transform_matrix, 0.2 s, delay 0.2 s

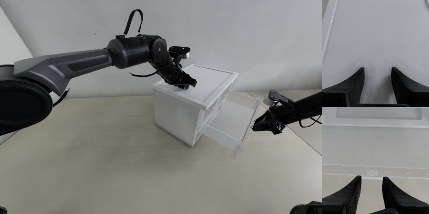R 308 -388 111, 32 45 -83, 75 -66 -7, 29. L 418 -106 244, 51 -47 -72, -68 -73 0, 39. Camera -13 -30 462, 79 3 -61, 0 -100 -4
right matrix: 0.586 0.746 0.317 0.308 0.599 -0.662 0.450 -0.388 0.546 -0.073 -0.835 0.111; gripper: 0.029
left matrix: 0.524 -0.685 0.507 0.418 -0.494 -0.729 -0.474 -0.106 0.693 -0.002 -0.720 0.244; gripper: 0.039

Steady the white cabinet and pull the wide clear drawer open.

right matrix: 0.610 0.742 0.279 0.287 0.624 -0.667 0.407 -0.411 0.488 -0.074 -0.870 0.106; gripper: 0.000
left matrix: 0.542 -0.685 0.487 0.417 -0.513 -0.729 -0.454 -0.104 0.666 -0.003 -0.746 0.232; gripper: 0.038
